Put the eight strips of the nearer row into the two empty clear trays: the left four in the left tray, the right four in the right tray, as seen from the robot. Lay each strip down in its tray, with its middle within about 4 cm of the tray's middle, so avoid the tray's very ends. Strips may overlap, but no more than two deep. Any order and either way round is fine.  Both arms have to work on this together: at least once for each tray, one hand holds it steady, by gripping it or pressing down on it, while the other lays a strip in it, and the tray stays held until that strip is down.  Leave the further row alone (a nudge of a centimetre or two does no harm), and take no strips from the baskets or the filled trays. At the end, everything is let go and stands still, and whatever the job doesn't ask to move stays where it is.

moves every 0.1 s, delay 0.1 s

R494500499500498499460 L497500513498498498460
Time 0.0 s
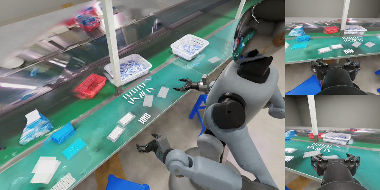C546 R560729503417531547549500587103e698700420 L501723383453556568581497558104e619690301

R488500497499496497460 L494500526496496496460
R483500497499494497460e503506535 L493496538497497497460e427462428
R482499497500494498460e504505539 L499505537494498495460
R486502497500495497460 L500508532494499495460e404461453
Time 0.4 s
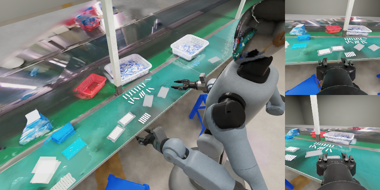C546 R554729502416535540543498590050e697702427 L496722394451561562576496564051e599684288

R486503496499495497460 L499508533494499495470e404475477
R484503497499495497466 L496505535495498496485
R483503497499495497479 L493503536496497497495
R489502498500497499494e497503519 L495501522e447496509
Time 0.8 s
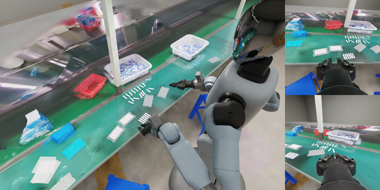C546 R549730501415539535537498593003e695704435 L495725406453569556573495568022e568677280

R490502498500497499500e498502520 L494501522498499499500e456503516
R487505496499495497500 L493506529496497497500
R483504497499495497500 L491504536496497497500
R490502499500497499500 L493501524e461502523
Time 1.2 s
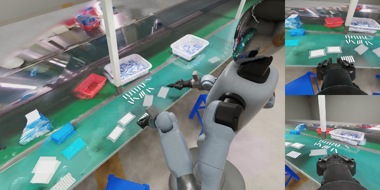C546 R544731500414542530532498595000e693706443 L493727416454573551570495571021e548682289

R490504498499497499500 L492502523498498499500e469507526
R487506497499496497500 L491506527496497497500
R483505497499495497500e490503528 L491505537497497496500
R490502498500497498500e496499523 L492502522498498498500e474503528
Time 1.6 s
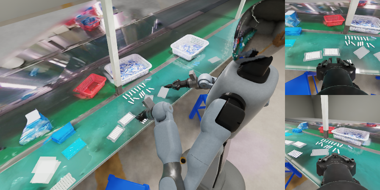C546 R539733499414545525527498596000e689708448 L491729427456577546568495574021e534688303

R491504500500497498500 L493503522498498499500
R487506496499495497500 L491507527496496498500
R484507498500495497500 L493508537497496496500e478512551
R490504499500497499500 L493504521498498498500e478494527
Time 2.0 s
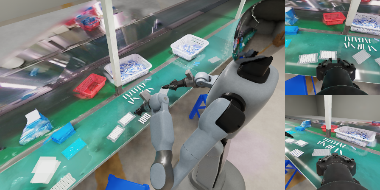C546 R533734497414548519520498598000e685709458 L488732440458581540564495577021e525694321

R491505499499497498500e495497521 L491504520497498498500
R488507498499496497500e492496528 L491508527496496496500
R485507499500495497500 L491509535496496496500e482499548
R491505498500497498500 L493506519497498498500e480487524
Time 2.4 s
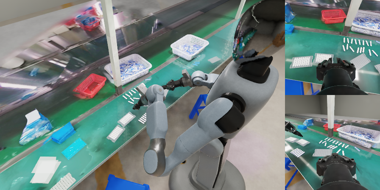C546 R529737496415551513515498599000e681708465 L485734451460585535560495580021e519694336

R491505499500497498500 L491505519497497499500
R488508497499496497500e489496523 L491509527496496497500
R485509499499496497500e487494528 L492511535496496496500e486490545
R492506501500497498500 L492507519497497498500e483482523
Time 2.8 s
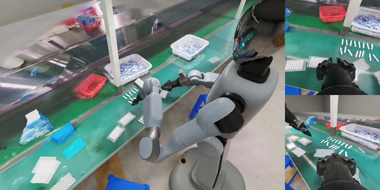C546 R524739495416553509510499600000e677708472 L483737461462588529556497582021e514692350

R493507500500497498500 L490507518497497498500
R491509498500496497500 L492510522497497497500
R490509499500496497500e490493522 L494510524497497497500e491486532
R493507500500497498500e493490522 L493508517497497498500e488480524
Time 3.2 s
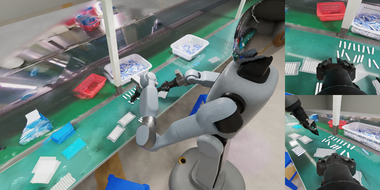C546 R521742494417556504504500600000e673706478 L481741470465590525553497585021e510687361

R496507502500498498500 L492506513497498499500
R497507500499498499500 L496508510498498498500
R498506500499498499500e498492514 L497509508498498498500e493486512
R499505500e499489517 L497507506e489480509
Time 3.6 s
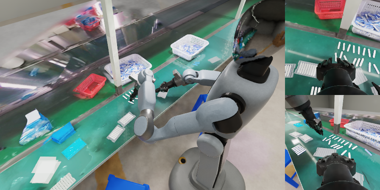C546 R519744494418557501502500600000e671704483 L479743474467592521551498586021e508683368

R499504502501499499500 L495503504
R499504500 L496504502498499500500
R499503500500499499500 L498504503e493485508
R500503500e499490513 L499503505499499499500e491480508
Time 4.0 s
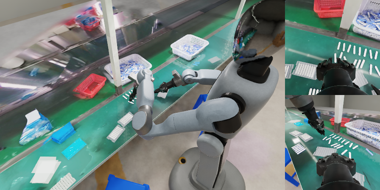C546 R519745494419558500500500600000e671701487 L479745476467592519550499587021e505678370

R500503501500499499500e499488516 L495503503
R500503502 L496502502
L500502502e496489503
Le495489502
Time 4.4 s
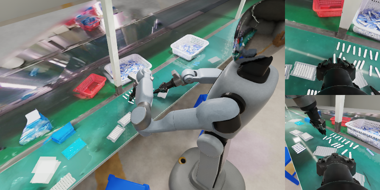C546 R519746494419559499499500600000e670699491 L478747477468593518549500587021e503674373

L497499499
L498500498
hold
hold
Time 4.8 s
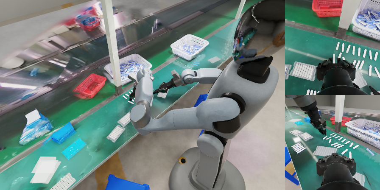C546 R519746494419559499499500600000e670699491 L478747477468593518549500587021e502671373

hold
hold
R500505499 L499505500
R500509499 L499509501
R500511499 L500511500
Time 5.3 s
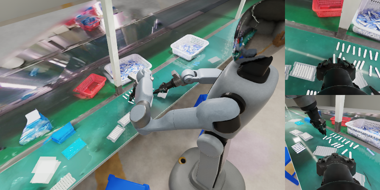C546 R518747494419559499499500600000e670699491 L477747477467593519549500587021e502671373

R500510498e499494508 L502511501e497491505
R500508498e499492510 L501509501500499499500e496488505
R500505501 L497503500
R500504500 L498503500
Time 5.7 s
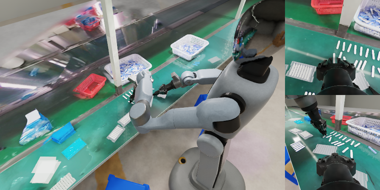C546 R518750494419559499499500600000e670697493 L478751477468593518548499588021e501669374

R500505500 L500505501
R500506500e499495507 L500506500e498494504
R500506499e499493508 L502506500e498492504
R501503501
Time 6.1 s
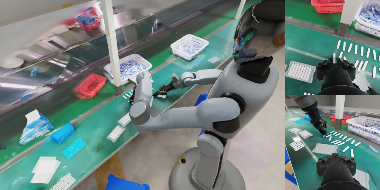C546 R518752494419559499499500600000e669696494 L478753477468593518548499588021e501668374

R501502501
R501502501
R501502501
R501502501
R501502501
R501502501
R501502501
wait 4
R501502500 L500500500500500500479
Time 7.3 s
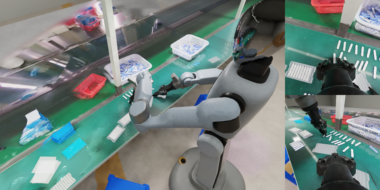C546 R518752494419559499499500600000e669696495 L478753477468593518548499588021e501667374

R501502500 L500500500500500500479
R501502500 L502492500500499500488
R501502500e499494507 L504485500500498500494
R501502500e499493508 L516480501500495501494
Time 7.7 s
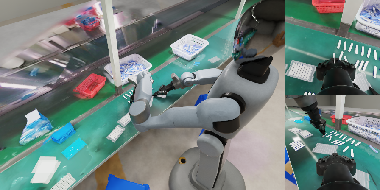C546 R518752494419558499499500600000e669695496 L479751477468593517547500588008e500666375

R501502500 L527481500500491501494e499491510
R501502500 L527487503501494499494e498489510
R501502500 L525492500501495500494
R501502500 L529496496500492501494
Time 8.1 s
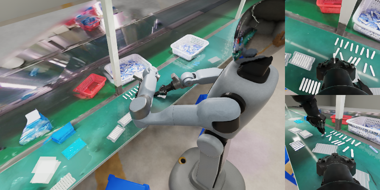C546 R518752494419558499499500600000e669693498 L487745476465593513535500594008e500664379

R501502500e499494507 L540498498500493500494
R501502500e499493508 L525500500500496500494e499487512
R501502500 L519503498500496500494e498483512
R501502500 L515501498500494501494
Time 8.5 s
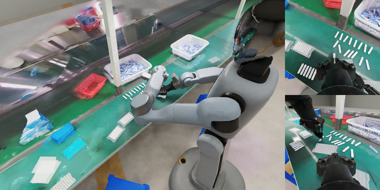C546 R518752494419558499499500600000e669692499 L498746476464593510526500597008e501662383

R501502500 L522503499499496500494
R501502500 L518504498499496500494e502490512
R501502500e499494506 L514504498500497500494e500485511
R501502500e499493507 L507502500500498501494
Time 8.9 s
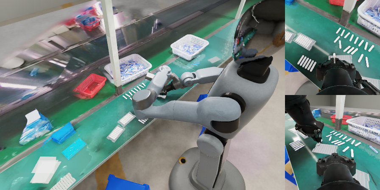C546 R518752494419558499499500600000e668692499 L506747475464593507520500598008e502659387

R501502500 L505504500
R501502500 L504506500e500491506
R501502500 L502507498500499500494e499489505
R501502500 L500503500
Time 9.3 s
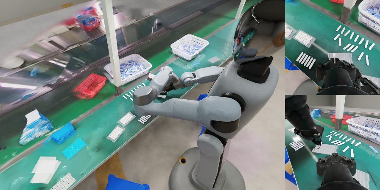C546 R518752494419558499499500600000e668690501 L508750475464593507518500598008e502657390

R501502500 L501503500500499500494
R501502500 L503504500
R501502500e499494506 L502504500
R501502500e499494506 L502503500e500495503
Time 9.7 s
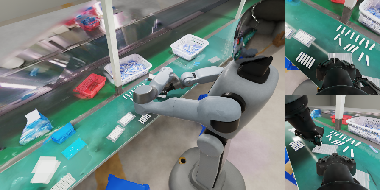C546 R518752494419558499499500600000e668690501 L509751475464593506517500598008e502656391

R501502500 Le500494503
R501502500 L499498500
R501502500
R501502500
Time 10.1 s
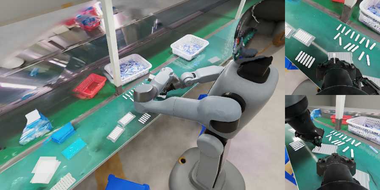C546 R518752494419558499499500600000e668689502 L509751475464593506517500598008e502655391

R501502500
R501502500
R501502500
R501502500
R501502500
R501502500
R501502500
R501502500
R501502500 L499500500500499500514
R501502500 L499499500500499500511
R501502500 L499494501500501500508
R501502500 L498489502501502500500
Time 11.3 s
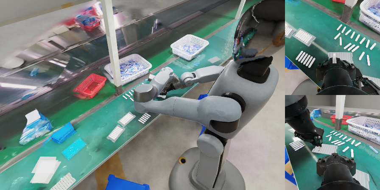C546 R518752494419558499499500600000e668689502 L509751475464593506517500599017e502654391

R501502500 L490486504501510501500
R501502500 L482486507501518502500
R501502500e499495505 L473490508502519503500
R501502500e499494506 L469494509502519502500
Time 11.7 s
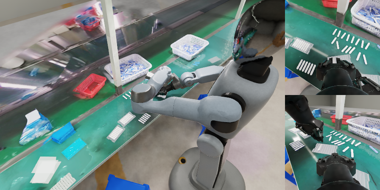C546 R518752494419558499499500600000e667689503 L502745478464592516537499593017e499649386

R501502500 L467498509501519502500
R501502500 L467500509501517503500
R501502500 L479502504500510502500
R501502500 L482503503500509501500
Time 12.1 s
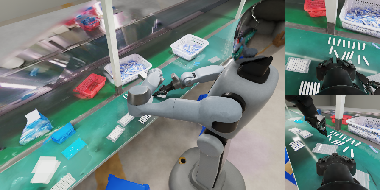C546 R518752494419558499499500600000e667687504 L490745480466591525557499582017e496646379

R501502500 L483503506501511501500
R501502500 L480503502500509501500e498503490
R501502500 L486503503500507501500e499504493
R501502500 L491505503501506500500
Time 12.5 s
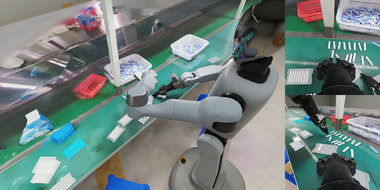C546 R518752494419558499499500600000e667687504 L485746482468590530568500573017e495645376

R501502500 L493506501500506500500
Re499495505 L494507499499504501500
Re498494505 L495506501500504501500
R501501500 L497506501500504500500
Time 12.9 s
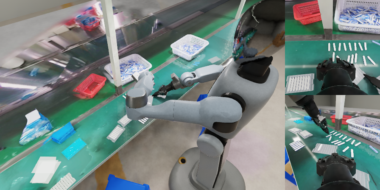C546 R518752494419558499499500600000e667686505 L482747484470589533574500567017e495646375

L496506499500503500500
L495506499500504500500
L497506499
L498504498
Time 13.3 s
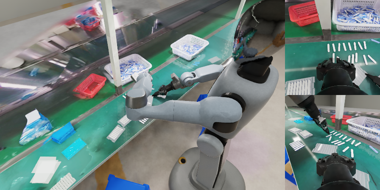C546 R518752494419558499499500600000e667686505 L480748484471589535577499564017e495646374

L501503499
L501502499e500497503
L501502499e500497503
hold
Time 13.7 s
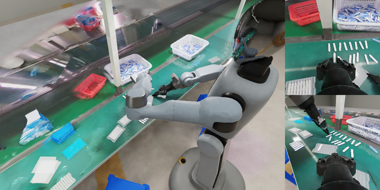C546 R518752494419558499499500600000e667686505 L480749483471589535577500564017e495645374

L502500502
L502501502
hold
hold
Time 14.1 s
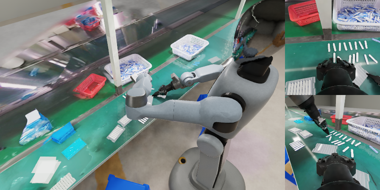C546 R518752494419558499499500600000e667686505 L480749484472589535577500564017e495645375

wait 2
L499503501
L499506502
L498507502
L499505501
